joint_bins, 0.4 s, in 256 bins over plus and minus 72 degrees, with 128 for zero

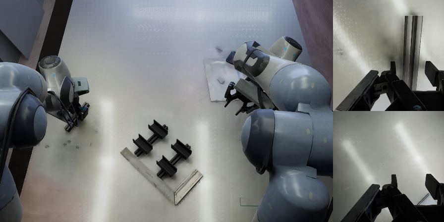R joints -8 23 -1 -110 24 120 5, 571 -297 118, -14 38 -92, 49 83 27, 49. L joints -2 27 6 -124 -6 151 32, 560 333 18, 0 0 -100, 40 92 0, 50. Camera -59 -81 1105, 52 3 -85, 6 -100 0

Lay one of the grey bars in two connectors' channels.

123 131 121 132 115 139 116 144 128 129 128 129 128 128 127 144
